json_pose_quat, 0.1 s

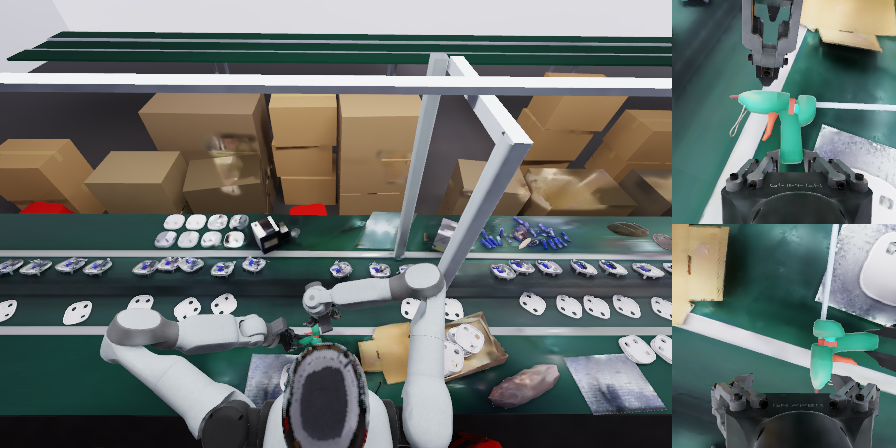R 396 23 143, 15 -5 -99, -28 96 -9, 92. L 338 119 87, 18 -50 -85, -95 -33 0, 28. Camera -93 -10 1314, 66 -1 -75, -1 -100 1
{"right": {"position": [0.396, 0.023, 0.143], "rotation": [0.071, -0.143, 0.987, -0.033], "gripper": 0.092}, "left": {"position": [0.338, 0.119, 0.087], "rotation": [0.159, 0.782, -0.559, 0.226], "gripper": 0.028}}

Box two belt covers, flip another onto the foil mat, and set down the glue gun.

{"right": {"position": [0.392, 0.005, 0.168], "rotation": [0.075, -0.147, 0.986, -0.034], "gripper": 0.102}, "left": {"position": [0.333, 0.154, 0.086], "rotation": [0.159, 0.781, -0.562, 0.220], "gripper": 0.000}}
